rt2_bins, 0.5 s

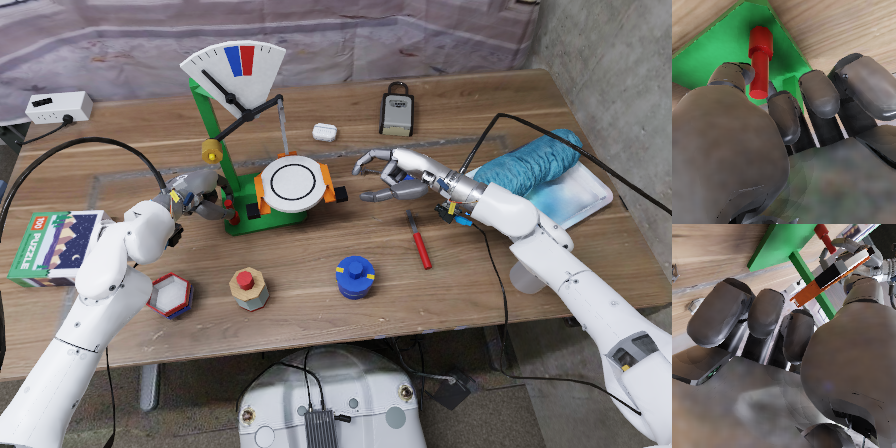R 546 -115 153, -9 90 -42, -99 -10 -1, 46, tips -48 -137 237, -46 -193 238, -14 -136 142, 7 -136 145, 23 -142 130. L 587 159 66, 6 -33 -94, 98 19 -1, 12, tips -33 153 227, -34 176 229, -12 139 144, 10 141 147, 28 145 133. Camera 98 -4 788, 50 -7 -86, -13 -99 0

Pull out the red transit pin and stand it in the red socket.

0 128 128 128 128 128 128 128 128 128 128 128 128 128 128 128 128 128 128 128 128 128 128 129 128 129 128 128 128 193 127 125 129 127 130 129 128 128 128 128 128 128 128 128 128
